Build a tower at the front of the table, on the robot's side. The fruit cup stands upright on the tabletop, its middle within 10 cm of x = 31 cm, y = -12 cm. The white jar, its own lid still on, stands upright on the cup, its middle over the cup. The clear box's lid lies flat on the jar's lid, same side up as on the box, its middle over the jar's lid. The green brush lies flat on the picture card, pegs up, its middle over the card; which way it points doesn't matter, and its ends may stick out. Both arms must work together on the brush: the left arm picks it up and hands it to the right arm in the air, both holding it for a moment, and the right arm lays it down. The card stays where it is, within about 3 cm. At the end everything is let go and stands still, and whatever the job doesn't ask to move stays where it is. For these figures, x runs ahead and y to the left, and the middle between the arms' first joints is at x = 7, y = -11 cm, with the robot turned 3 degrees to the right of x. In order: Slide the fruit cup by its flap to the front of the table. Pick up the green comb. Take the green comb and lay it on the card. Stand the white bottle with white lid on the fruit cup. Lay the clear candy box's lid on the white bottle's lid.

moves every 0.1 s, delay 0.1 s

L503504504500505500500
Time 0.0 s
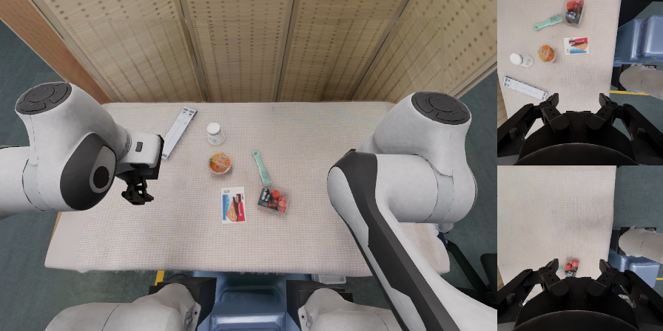C567 R558643296499600497496497400085e555557180 L433640304503600499499499400085e430556186

L506509509500509501500
L514521520500521501500
L522533531499531502500
L527544539498539503500
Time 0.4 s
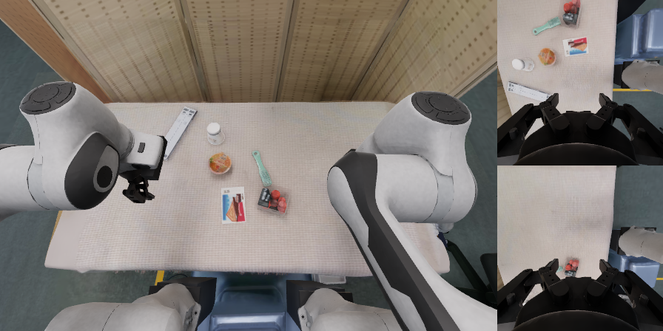C567 R558643296499600497496497400085e555557180 L435641306503600501488501401085e430555188

L529551544497543504500
L529553547496545505494
L529552549496545505494
L528550551496546505495
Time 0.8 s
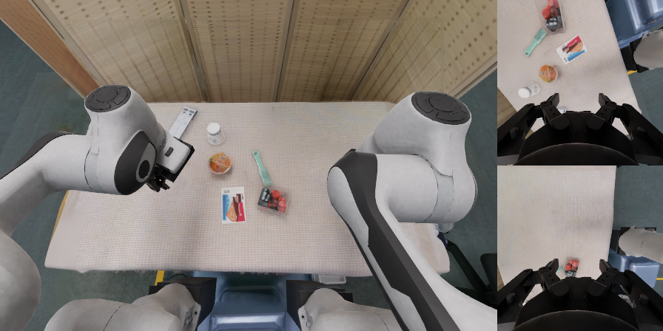C567 R558643296499600497496497400085e555557180 L444654316500600500449500414081e429550204

L528550553497546505500
L528550553497546504500
L528551553497546504500
L528551553497546505500
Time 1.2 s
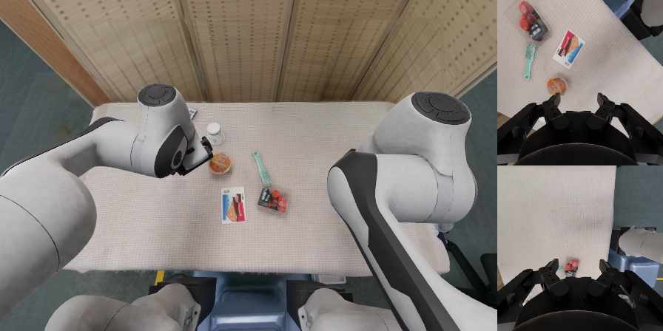C567 R558643296499600497496497400085e555557180 L454666328496600500416497446078e432548225

L528552553498546505500
L529552554498546505495
L530552553498546504495
L531551552498545504495
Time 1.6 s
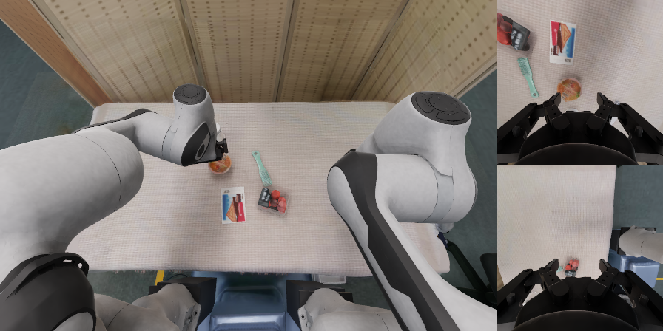C567 R558643296499600497496497400085e555557180 L462679340493600502401493488075e438552245

L530551552498544504500
L527545546499539504500
L524540541499534503500
L518531533500525502500
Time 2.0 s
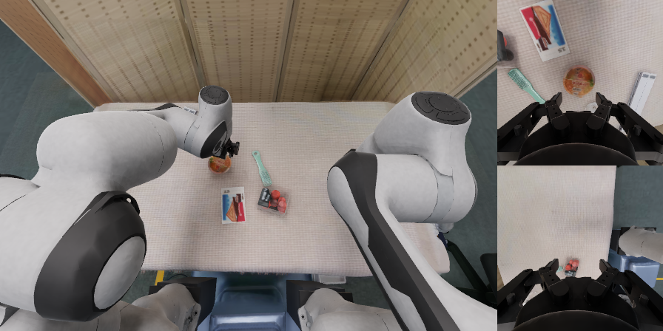C567 R558643296499600497496497400085e555557180 L470691352490599504405490530071e444559260

L512523526500518502500
L507515519500511501500
L503509513500507501500
L502506510500504501500
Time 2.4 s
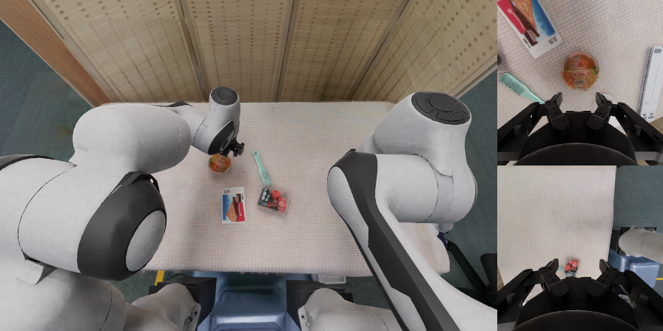C567 R558643296499600497496497400085e555557180 L474697357490599505412489545071e446563267

L501505508
L501505506
L501506506
L501506505
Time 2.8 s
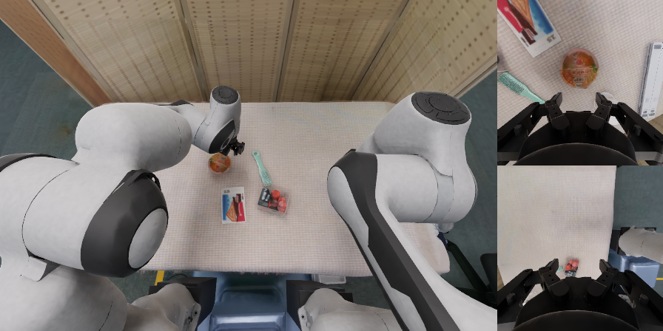C567 R558643296499600497496497400085e555557180 L474697358490599505412488547071e446564268

L500505503
L499502502
L499500501
hold
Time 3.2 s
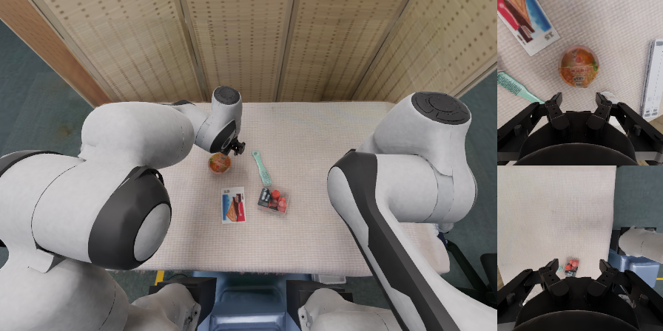C567 R558643296499600497496497400085e555557180 L474699359489599505413488548071e447565270

L500498499
L500498498
L500499498
L499499498
L499499498
L499499498
L499499498
L499499498
L499499498
L499499498
L499499498
L499499498
L499499498
L499499498
L495506498500496500500
L492514499500493500500
L492525499500493500500
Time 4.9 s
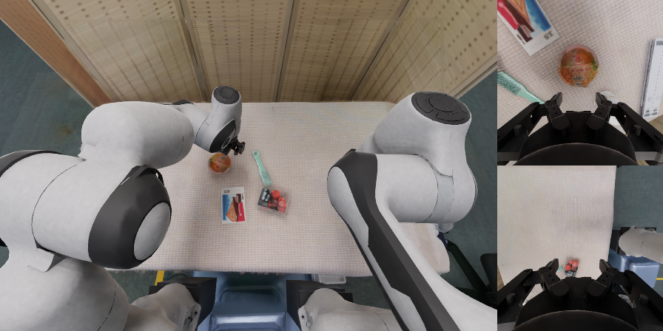C567 R558643296499600497496497400085e555557180 L474699359489599505413488547071e446565270

L494535501501494500500
L496535499501496499500
L497531496502498499500
L496522492503498499500
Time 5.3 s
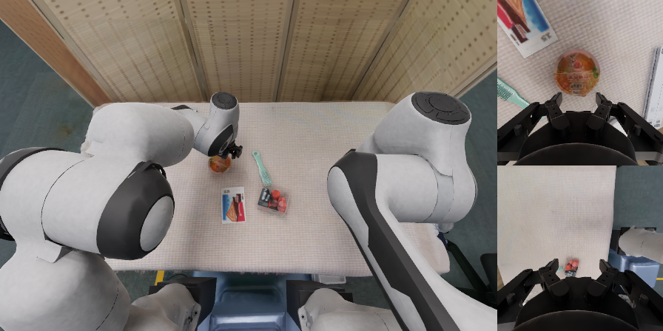C567 R558643296499600497496497400085e555557180 L471705357488599503411488544071e447567272

L494513488503498499500
L490506480503497499500
L486503470503495499500
L482500462503492499500
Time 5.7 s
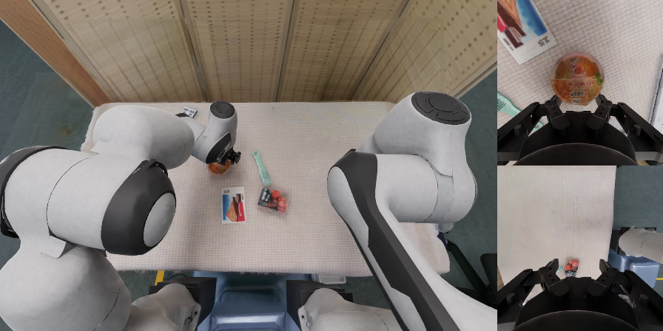C567 R558643296499600497496497400085e555557180 L469710353488599502410488543071e446567272

L479498456503489499500
L479497454503486499500
L480496453503483499500
L482496453503481499500
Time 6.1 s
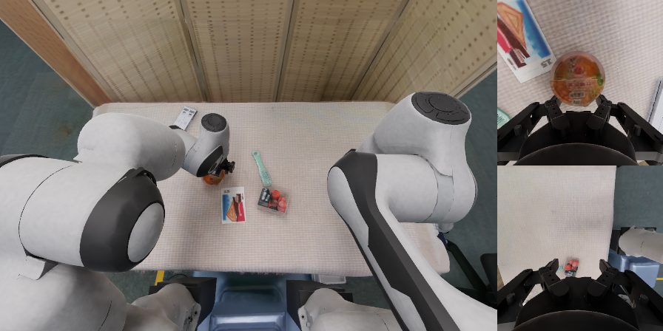C567 R558643296499600497496497400085e555557180 L462711341488599501407488534071e444563267

L485496452503479499500
L488496452504479499500
L491497451504480499500
L495497451504482499500
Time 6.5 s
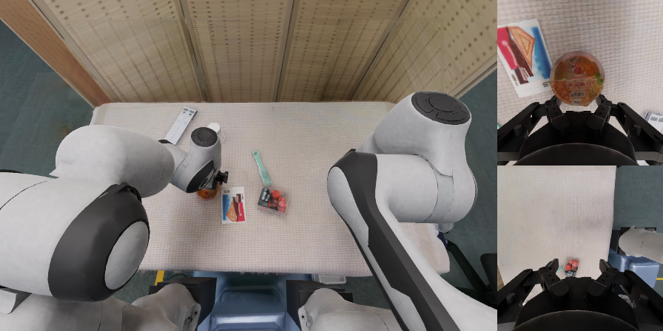C567 R558643296499600497496497400085e555557180 L456710328487599499402487515071e443559261

L498497450503483499500
L500496452503482499500
L501496454503482498500
L502496456504479498500
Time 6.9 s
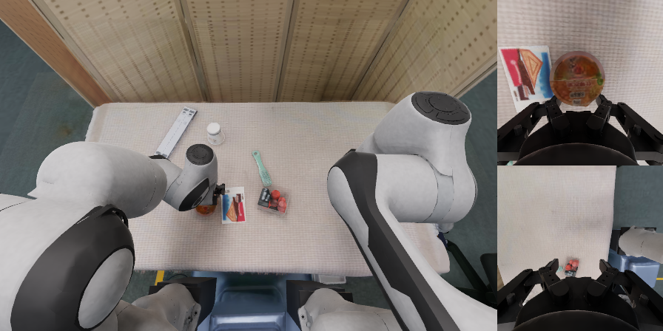C567 R558643296499600497496497400085e555557180 L454711314486599497401486499071e441555254

L502496458504476498500
L504497459504472499500
L506497460504469499500
L509497461504463499500
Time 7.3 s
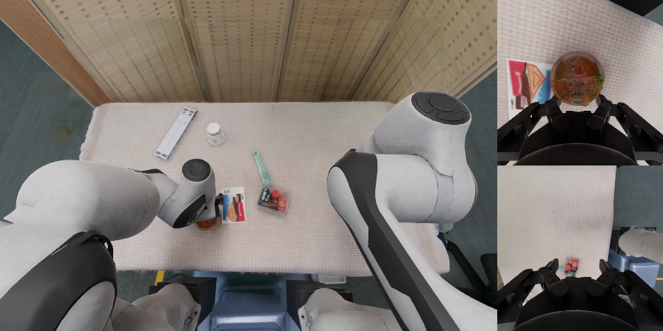C567 R558643296499600497496497400085e555557180 L453710301487599494404486476071e440553247

L512497461504458498500
L515498464503455498500
L518498467503453498500
L522498472503452498500
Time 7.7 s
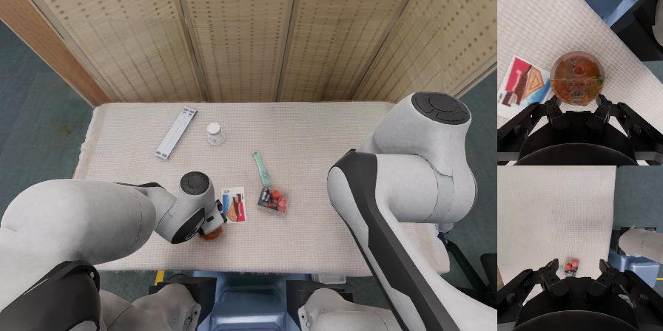C567 R558643296499600497496497400085e555557180 L455710290488599490421485440071e439551242

L524498476503452498500
L529498482503461498500
L532498487503470499500
L529499493503480499500
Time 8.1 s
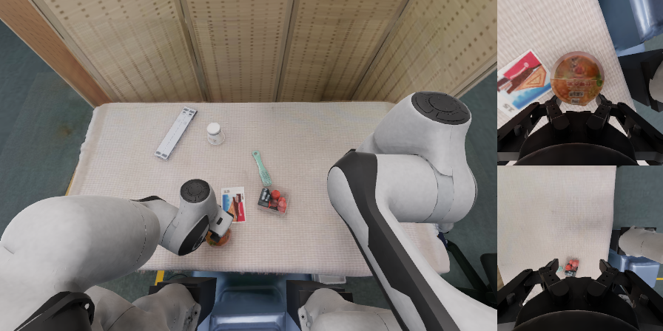C567 R558643296499600497496497400085e555557180 L460710282493599487453485413071e439550238

L524499496503486499500
L517500499503490499500
L511500502502493498500
L509500503502495498500
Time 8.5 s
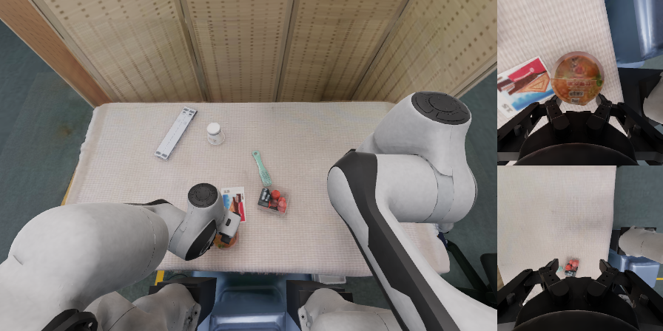C567 R558643296499600497496497400085e555557180 L465709280494599487464486408071e440550237

L508500504502496498500
L508500504502497498500
L508500504502497498500
L507500504502498499500
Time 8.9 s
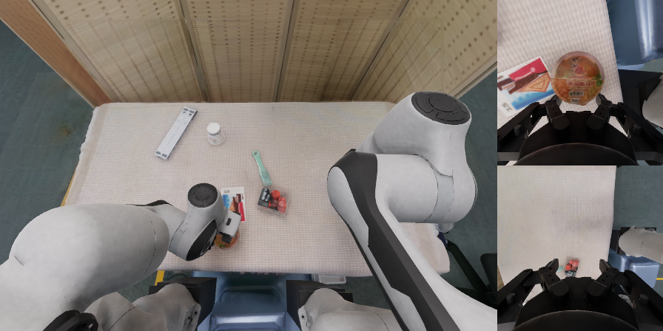C567 R558643296499600497496497400085e555557180 L466709280495599487466486407071e440550237

L504501503
L502501502
hold
hold
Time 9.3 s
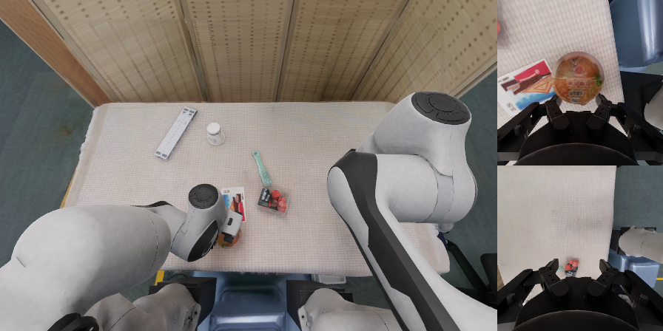C567 R558643296499600497496497400085e555557180 L467709280496599489467488406071e441550236

hold
hold
hold
hold
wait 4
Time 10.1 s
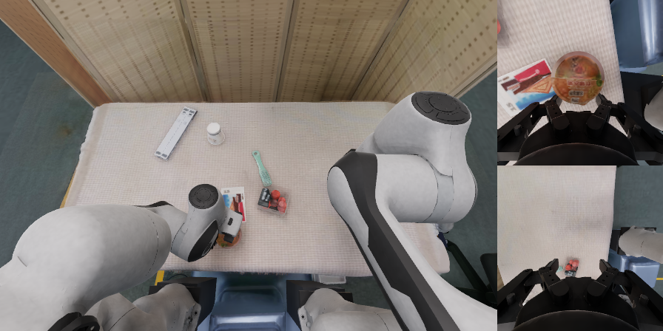C567 R558643296499600497496497400085e555557180 L467709280496599489467488406071e441550237

hold
hold
hold
hold
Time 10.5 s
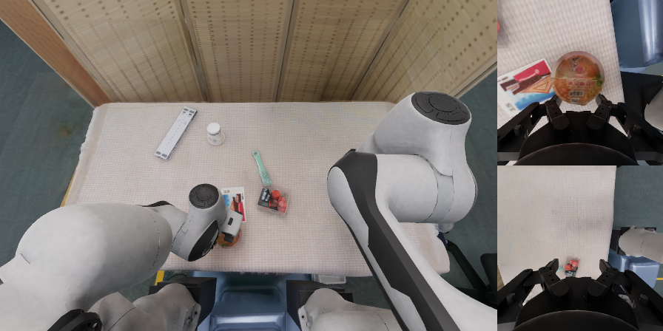C567 R558643296499600497496497400085e555557180 L467710280496599488467488406071e441550237

hold
L497491501
L495483502
L492467507
L490451512
L500455528499508497500
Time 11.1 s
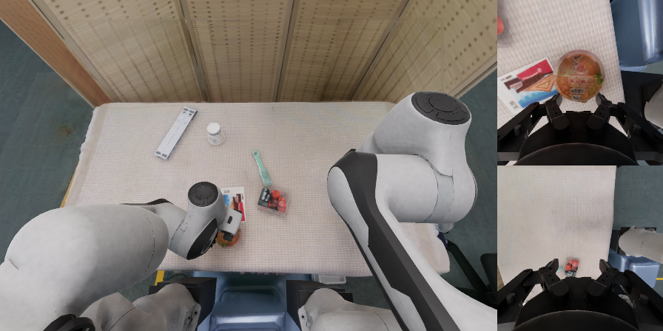C567 R558643296499600497496497400085e555557180 L467707282495599488467488407071e439549235

L511465542499515495500
L523482555498522493493
L531496562495525493493
L539507566493526493492
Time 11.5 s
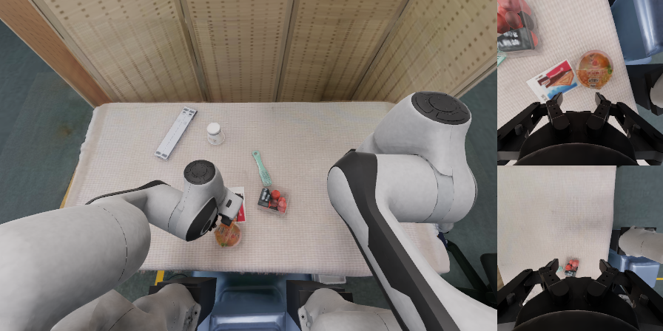C567 R558643296499600497496497400085e555557180 L470697295499600492454492412067e436549231

L543514568492527494500
L546517570492528494500
L547517571492528493500
L549515572492527492495
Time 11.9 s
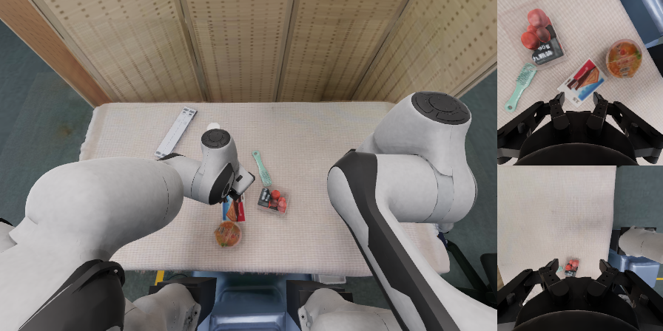C567 R558643296499600497496497400085e555557180 L481698315502599489432493427061e445553247

L550513573492527491495
L548511572492527491494
L547509572492526490500
L542507563493523491500
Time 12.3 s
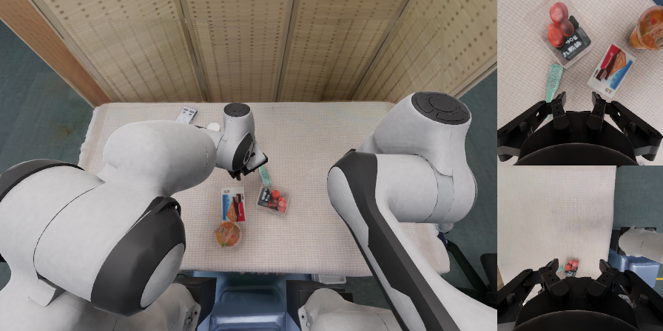C567 R558643296499600497496497400085e555557180 L494702336503599485415495447054e454564264

L538504556493520491500
L529501541494515492500
L522497530495511493500
L515494518495507495500
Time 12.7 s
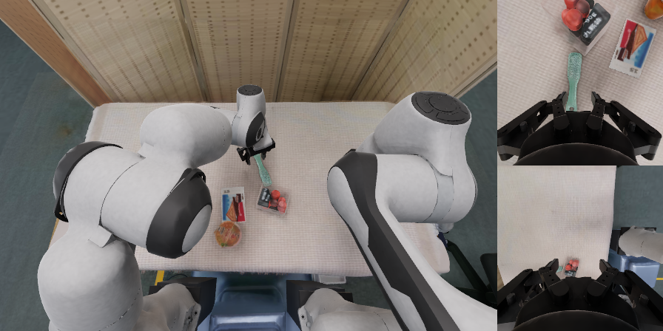C567 R558643296499600497496497400085e555557180 L503706351505598481407498463053e458574276

L510490509496505496500
L507488504496504496500
L505487501497503496500
L504486500497503497500
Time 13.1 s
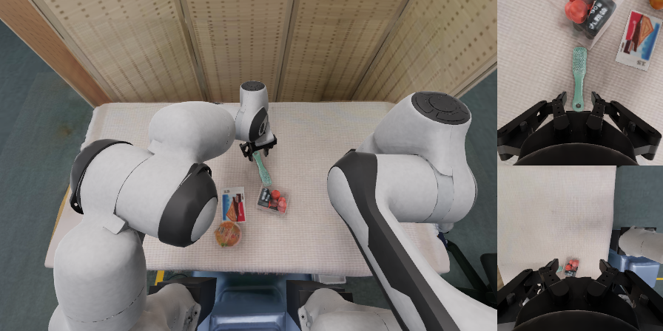C567 R558643296499600497496497400085e555557180 L505708354506598479406498466053e459578279

L504486499497502497500
L503487500497502497500
L502490499498501498500
L501494498
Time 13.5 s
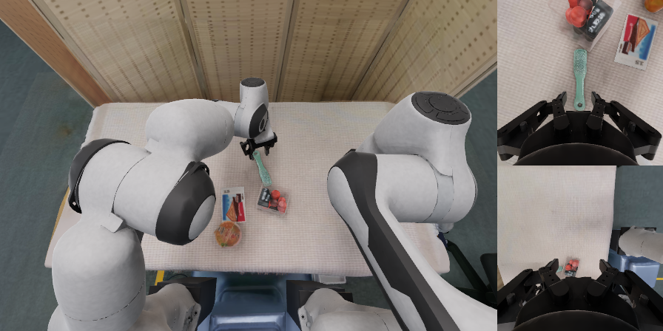C567 R558643296499600497496497400085e555557180 L506705355507597477405499468053e459578279

L501497497
L501498496
L501499497
L500499498
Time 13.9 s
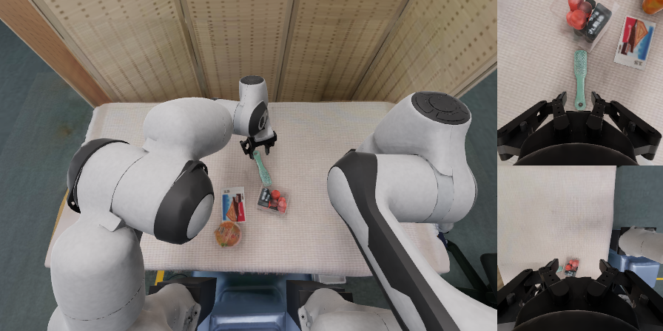C567 R558643296499600497496497400085e555557180 L506705355508597476405500469053e458578279

L499499498
L499499498
L499499498
L499500498
L499500498
L499501498
hold
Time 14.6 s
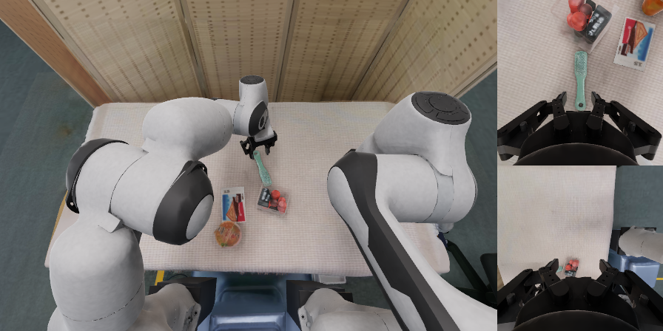C567 R558643296499600497496497400085e555557180 L506704354508597476405500468053e458578279

hold
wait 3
L499506501
L498512501
L498517501501501500500
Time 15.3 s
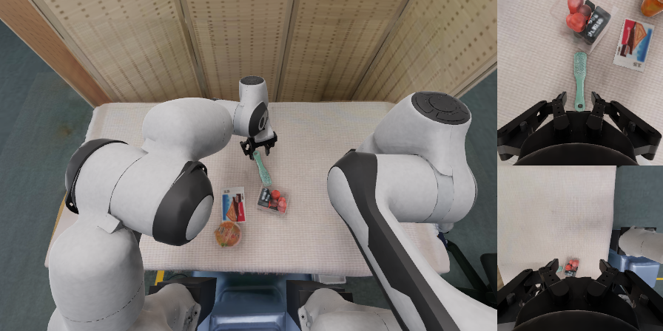C567 R558643296499600497496497400085e555557180 L506704353507597476405499469053e458578279

L499521502
L500523504
L501523506
L502522507
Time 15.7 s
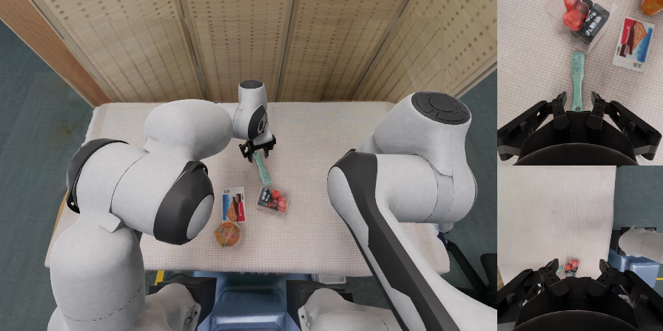C567 R558643296499600497496497400085e555557180 L505707352507597475405499469053e458578279

L502521507
L503517508
L503513508
L503510508
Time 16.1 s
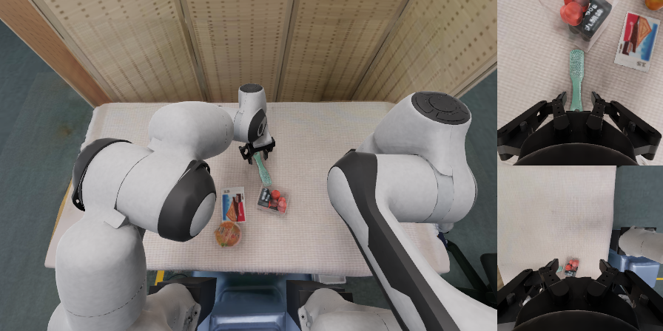C567 R558643296499600497496497400085e555557180 L505711352507597475405498469053e459580280

L504509508
L504509508502500499460
L503509508502500499460
L503508507501501499460
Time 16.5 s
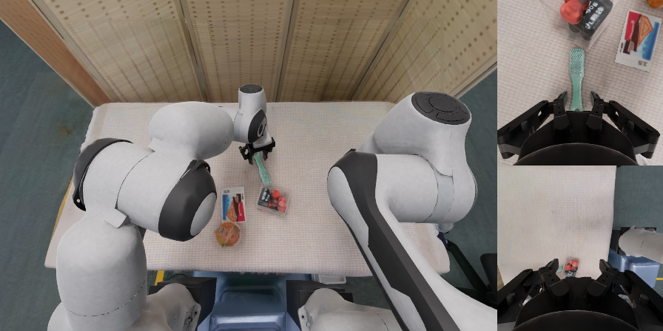C567 R558643296499600497496497400085e555557180 L505711352507597476405499469045e459580281

L503506506500501499460
L503504505500500499470
L503502504500500499479
L502502503500500499480
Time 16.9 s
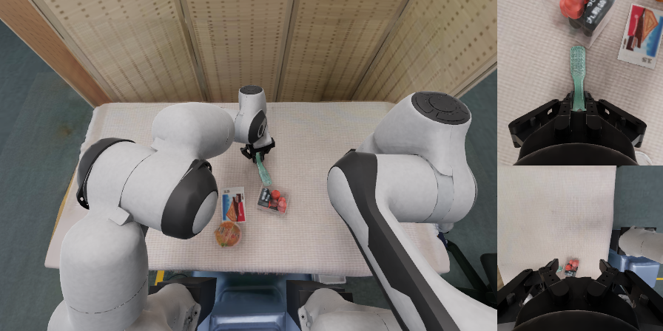C567 R558643296499600497496497400085e555557180 L505713353507597476405500469020e459581281

L501502502500500500480
L501502501
hold
hold
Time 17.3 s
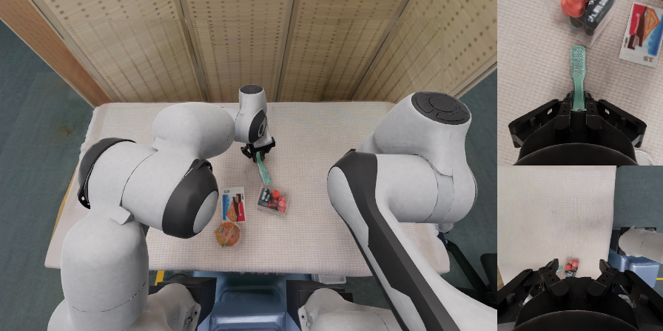C567 R558643296499600497496497400085e555557180 L506713354507597477405500470020e459581282

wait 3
R493504504500501501500 L498495503
R487508508 L497488507
R469520519501504504495 L491477508499495500490
R452530529502506506495 L484466508499491500490
R439540536501508507494 L473457496498479500490
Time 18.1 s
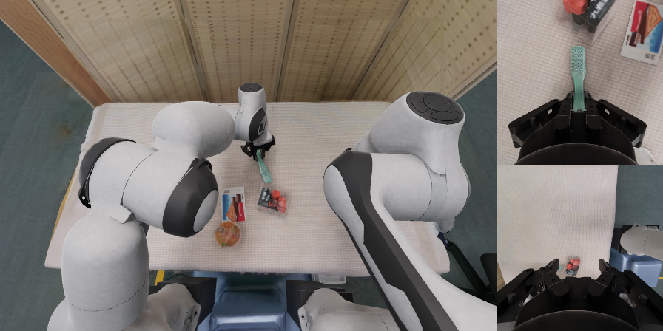C567 R555644299497600499495498400082e555555183 L506712357509597478405501468020e459581282

R434547539501509507500 L464450484498468501490
R432549540500510508494 L457445471497461501490
R433549542500510508500 L454443461498457501490
R433547543500510508494 L453444457499456501490
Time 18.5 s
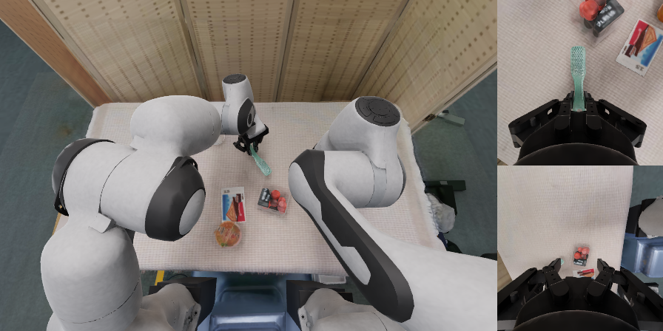C567 R537656309490599502488501401074e555551197 L498703358515597480418501443020e454575278

R432545545500511508500 L453445455500455502490
R433544545500510508494 L456451455500456501490
R434544544500510509500 L460457457500457501490
R441540540500509508500 L462472458500468501490
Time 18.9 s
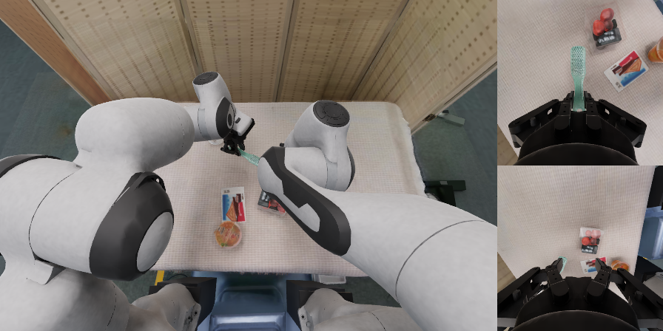C567 R519668321483598505479501402067e553548217 L486690352522597488449500414020e447563266

R449536535500508507500 L464486459500479501490
R462527527500507505500 L471497465500488500490
R472519521500506504500 L478502471500493500490
R482511514500505503500 L486501478500496500490
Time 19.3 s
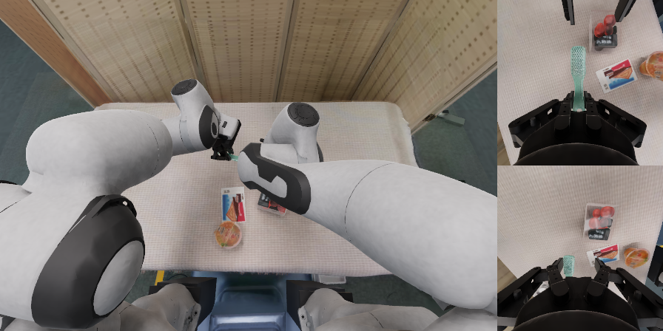C567 R506677329478597506474501403066e549550233 L477687346523597492467500405020e443557257

R488506509500504502500 L492497482
R492503506500503502500 L495494485
R493502504 L496492487
R494502502 L496492487
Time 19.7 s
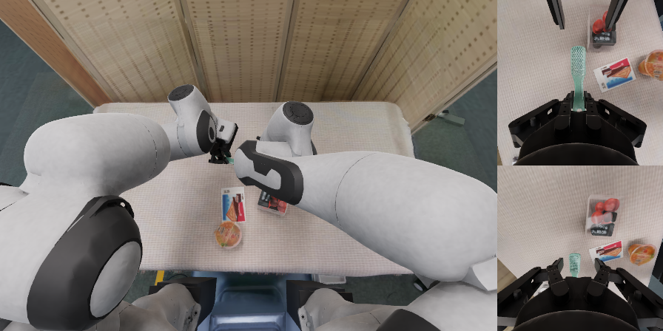C567 R504679332477597507472500404066e548551237 L476689344523597492469500405020e443557257

R494503502 L496492487
R495503502 L497492488
R496503501 L497494490
R498502501 L498496494
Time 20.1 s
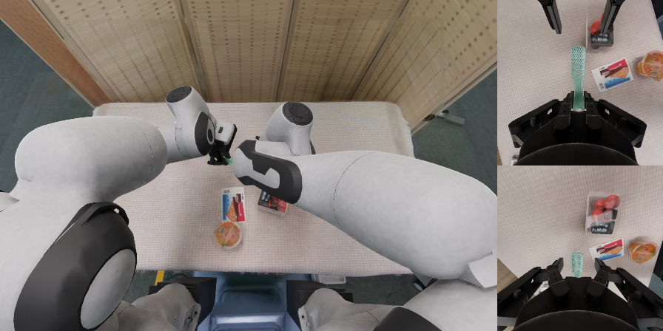C567 R503679332476597507471500404066e548551238 L475687342524597493470500405020e442556255

L499499497
hold
L501502502
L501503503
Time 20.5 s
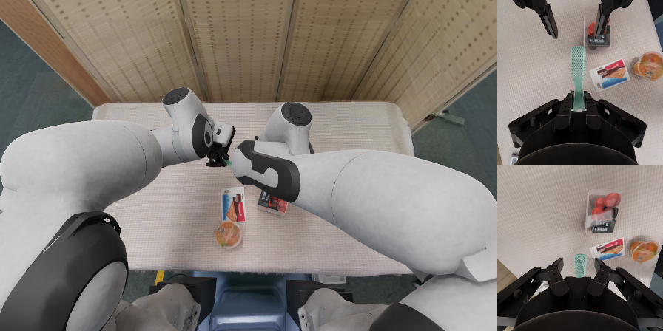C567 R502680332476597507470500405066e548551239 L474686340524597493470501405020e441554252

L502503503
L502502503
L502502503
L501502503
L501502503
L501502503
L501502503
L501501503
L501500502
